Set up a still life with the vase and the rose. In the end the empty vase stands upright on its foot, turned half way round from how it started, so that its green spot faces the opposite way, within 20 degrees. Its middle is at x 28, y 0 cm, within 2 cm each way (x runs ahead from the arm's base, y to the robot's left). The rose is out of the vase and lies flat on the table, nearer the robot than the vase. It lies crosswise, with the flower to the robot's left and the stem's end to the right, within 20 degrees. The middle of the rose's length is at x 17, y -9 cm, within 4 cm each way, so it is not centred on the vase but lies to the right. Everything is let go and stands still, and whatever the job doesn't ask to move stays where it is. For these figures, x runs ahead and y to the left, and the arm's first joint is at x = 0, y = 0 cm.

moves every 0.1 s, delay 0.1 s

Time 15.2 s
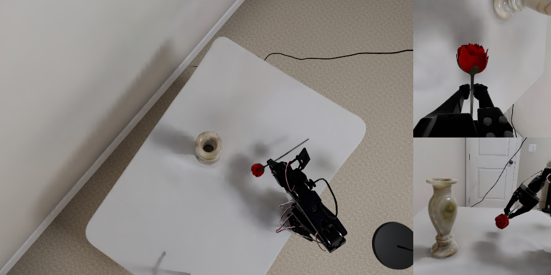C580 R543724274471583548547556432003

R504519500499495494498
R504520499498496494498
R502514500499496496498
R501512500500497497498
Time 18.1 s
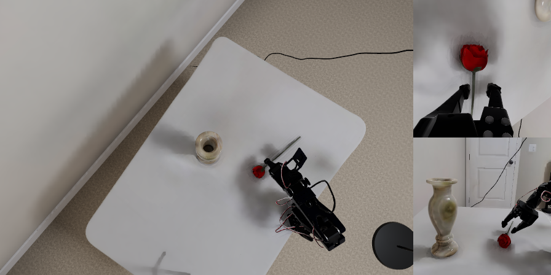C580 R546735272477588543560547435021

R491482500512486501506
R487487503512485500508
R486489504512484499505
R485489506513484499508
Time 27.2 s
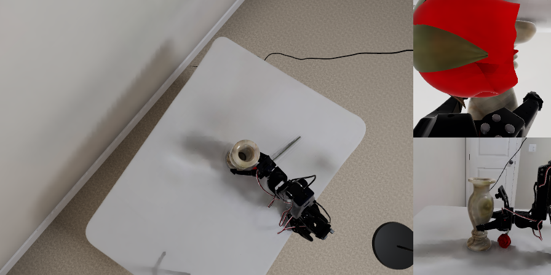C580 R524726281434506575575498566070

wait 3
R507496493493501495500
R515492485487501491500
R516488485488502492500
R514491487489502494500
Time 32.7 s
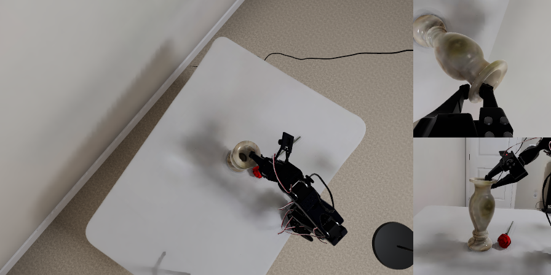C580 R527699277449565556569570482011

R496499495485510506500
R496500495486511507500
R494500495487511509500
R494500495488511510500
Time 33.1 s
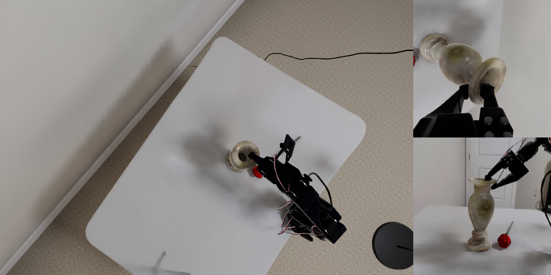C580 R526699275450571551557570458012

R494500495489511510504
R494499496490511512500
R493499496491510513500
R493501496492509514500
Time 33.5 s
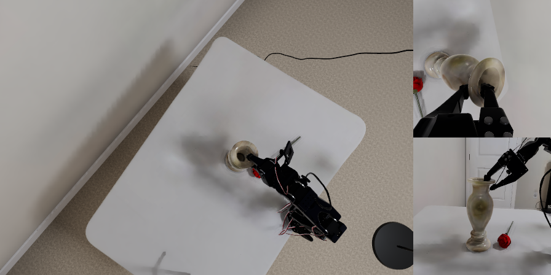C580 R524699274447570548536570438013

R493500496494509515500
R493500497495508516500
R493500498496507517500
R494500499498506518500
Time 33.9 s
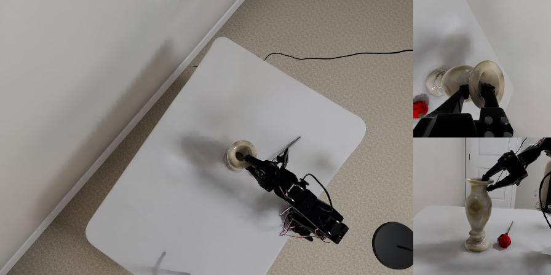C580 R522698273439561551511570430013

R494500499498505518500
R496500499499502510500
R498501499
R499501498
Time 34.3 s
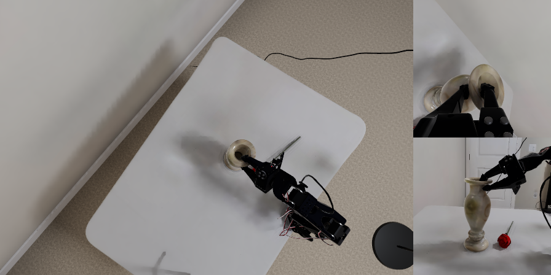C580 R521698273431549554493570429012

R499502498
R499502499
hold
R499501499499500500518
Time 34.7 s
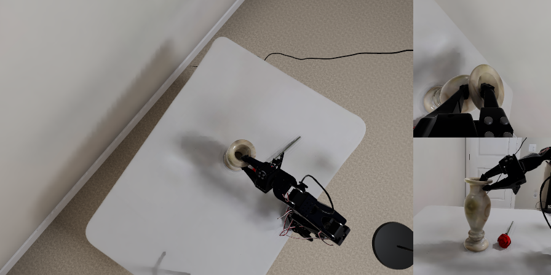C580 R521698273431548554493570429012

R499501499499500500518
R500500500500500500514
R501497501
R500497501
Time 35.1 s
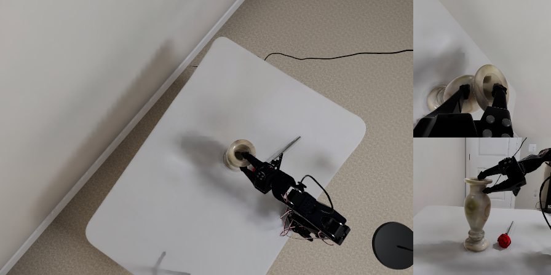C580 R520699273431550552495569427029

R500497501
R500497501
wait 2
R509495491501499500500
R516491484501498500500
R513491488
R508495494506496495500
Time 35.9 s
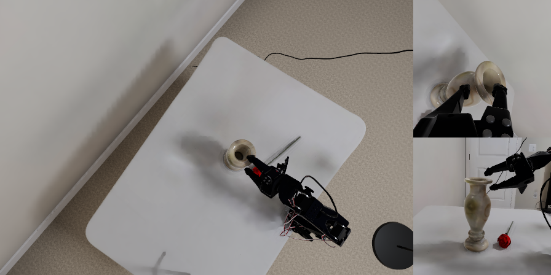C580 R524697270431549553494569428030

R507495496511493490500
R506494499513492488500
R505492502514493489500
R504494504514493488500
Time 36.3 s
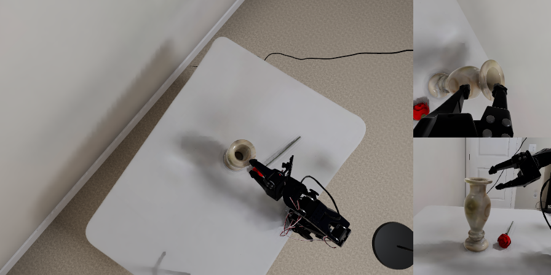C580 R526696268432552552512578439030

R504495503513493488500
R504496503513493487500
R504495504513493487500
R503497504512493487500
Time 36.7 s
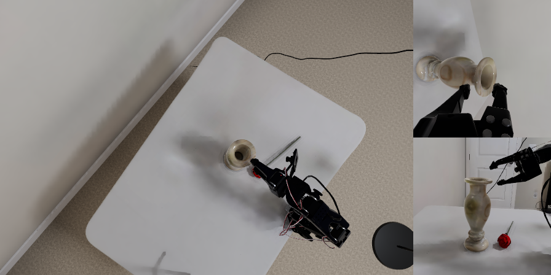C580 R527693269435552555533585458030

R502499505512493487500
R502502506512492487500
R501503506512492486500
R501503506511492487500
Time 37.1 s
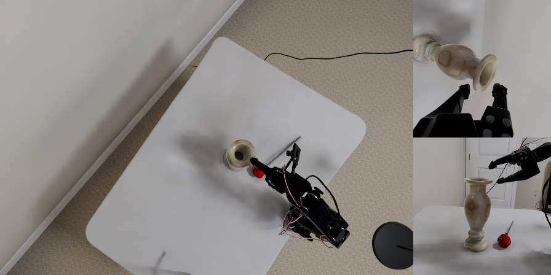C580 R528694271439555558553582478030

R501503506511492487500
R501502506512492487500
R501501507512492487500
R500500505507496493500
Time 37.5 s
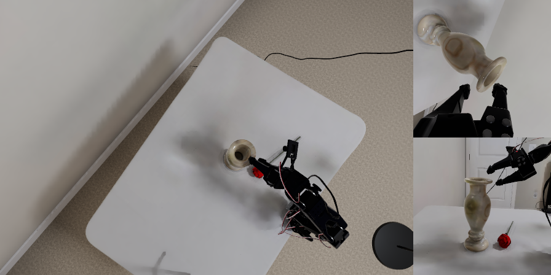C580 R528696273444558559571571498030

R500499502
R500497501
R500498501
R500498501
R500498501
hold
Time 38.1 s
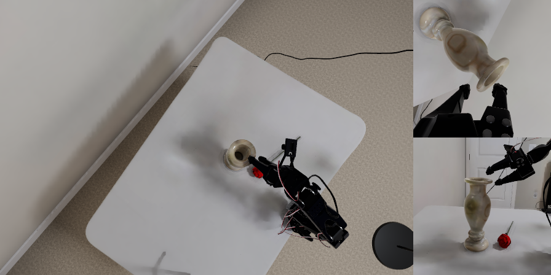C580 R528696273444558559573568502030

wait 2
R495506505
R490512510500500500500
R489514510
R490515508497499497500
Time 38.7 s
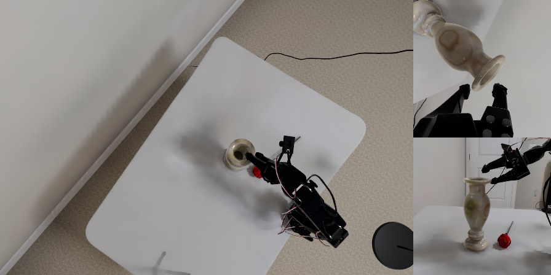C580 R526696276443555561571570504030

R494509504
R498505500
R500502499499500500494
R500502499499500500494
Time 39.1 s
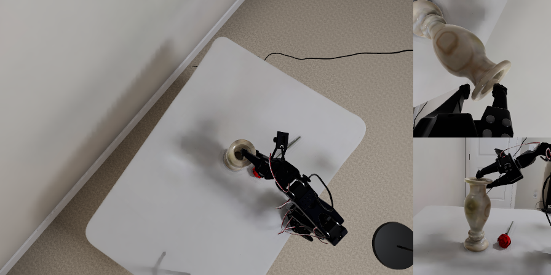C580 R524699278444557560572569503029

R500503499499500499489
R500503499499499499489
R500502499499500500489
R500502499499500500491
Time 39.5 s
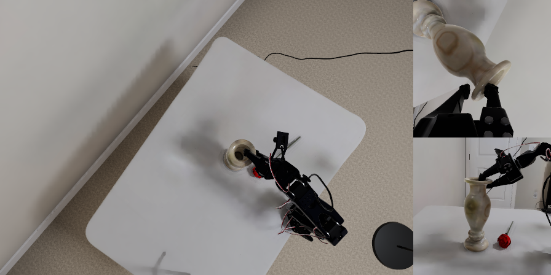C580 R524699278444557560572569503016

R500501499500500500493
R501502500500500499495
R501502500
hold
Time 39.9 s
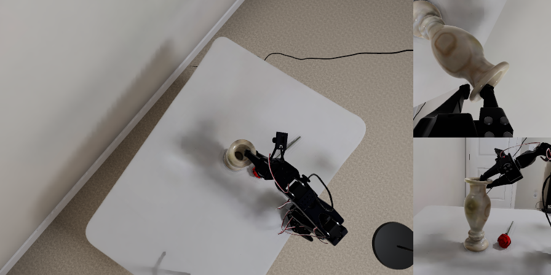C580 R523699278443556560572569504012

R500501500499500500504
hold
R500500498492503500500
R499500496485506501500
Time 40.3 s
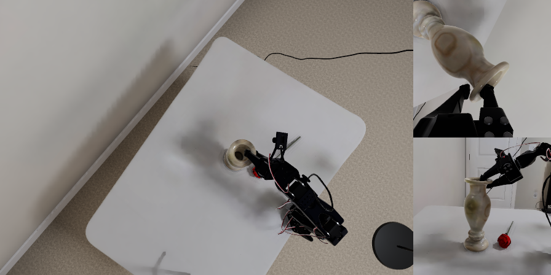C580 R524699278443557560572569503012

R498500495482509503500
R498500495483510504500
R497500495484510505500
R496500494485511506500
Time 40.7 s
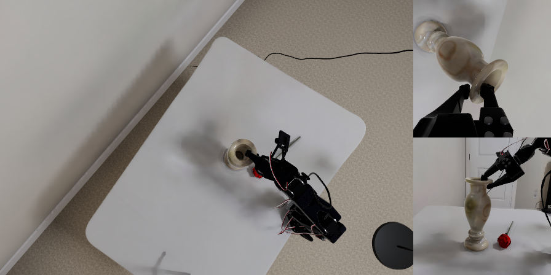C580 R524699277448567554567570477012

R496500494486511507500
R495500494487511508500
R494499494488511510500
R493499494489511510500
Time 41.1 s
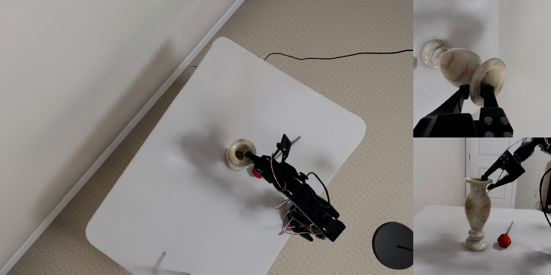C580 R524699276449571549553571453012

R493500495490510511500
R493500495491510513500
R493500495492510514500
R492500495493509515500
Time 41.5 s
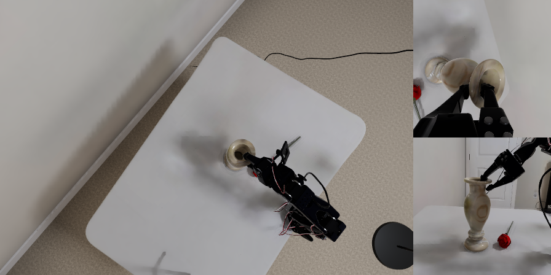C580 R522699275445568548531570436012

R492501496494508516500
R493501497495507516500
R494500497497506517500
R494500498498505518500
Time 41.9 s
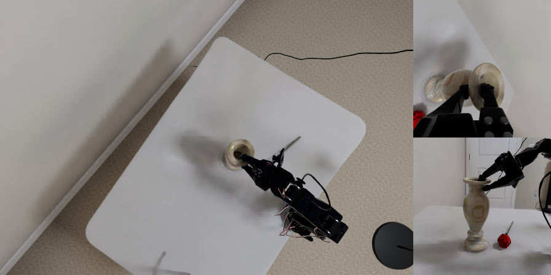C580 R520698274436557551505570429012

R496501498499502510500
R498502498
R498502498
R498502498
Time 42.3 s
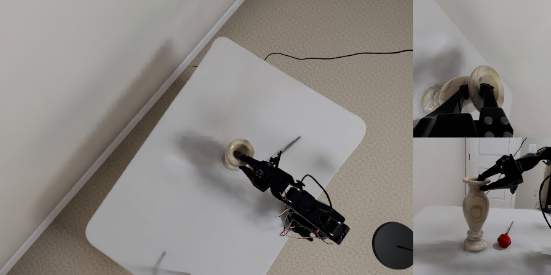C580 R519698274431549554495570429011

R498502498
R498501498
R499501498
R499502498
R499501499
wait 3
R499501499500500500519
R499500499500500500519
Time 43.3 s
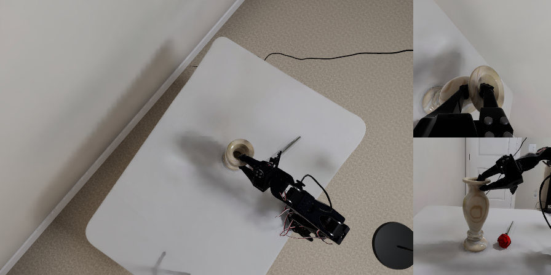C580 R519698273430549553494570428014

R501499501501500500514
R502495503
R501496503
R501497501
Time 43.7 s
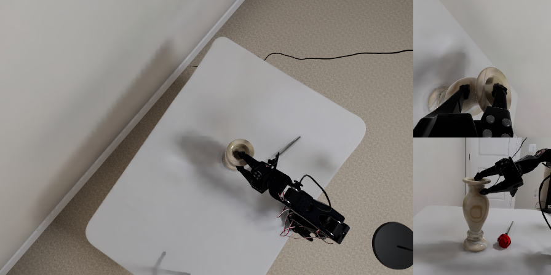C580 R518700273431551551497568427029

R501497501
R500498501
hold
R509495492
R517491484500498500500
R513493487
R509496494505496495500
R509497496511493489500
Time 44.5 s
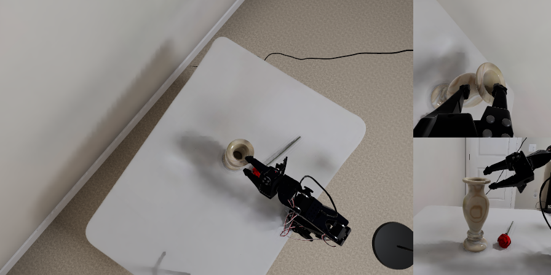C580 R523696269430549551497570429029

R508495498513492488500
R507494501513493489500
R506494502513493489500
R506494501513493489500
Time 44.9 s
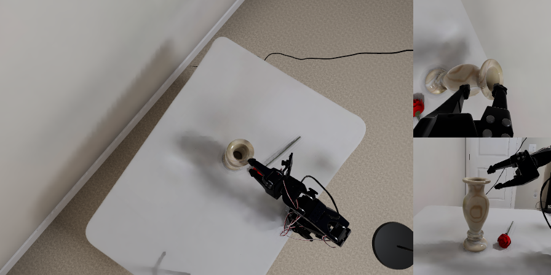C580 R525696268433553552518580443029

R506495501513493488500
R506495502513493488500
R505496503513493488500
R503499504512492487500
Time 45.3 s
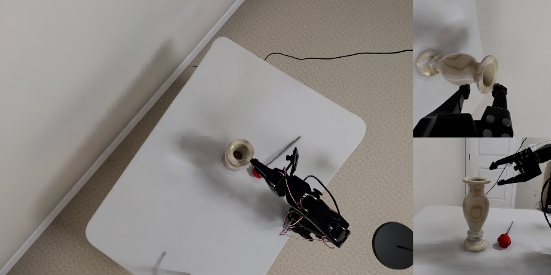C580 R528694269436553556538585463029

R502501504512492486500
R501504505511492486500
R501504506511492487500
R501504506511492486500
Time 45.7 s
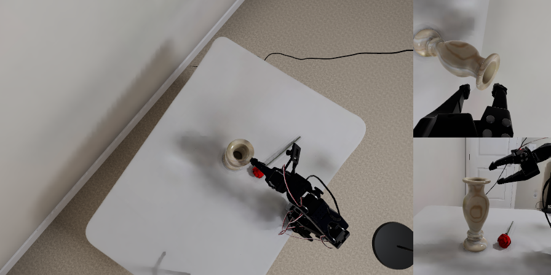C580 R528694271440555558558580484029

R500504506510492486500
R500503506510492487500
R500501504506495493500
R500499501502499498500
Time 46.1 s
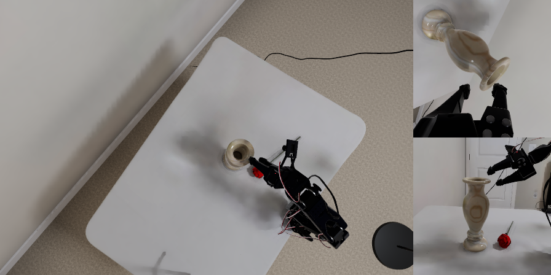C580 R529696273444558559573569501029

hold
hold
hold
hold
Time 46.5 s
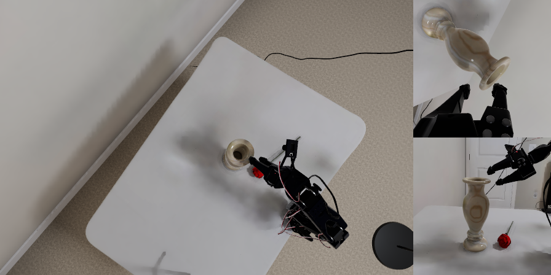C580 R529696273444558559573568502029

hold
hold
R494505505
R489509509500499500500
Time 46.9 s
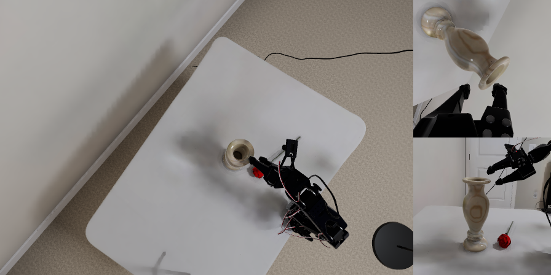C580 R528696273444557560573568503029

R489510509
R491511508
R492510507
R492510506
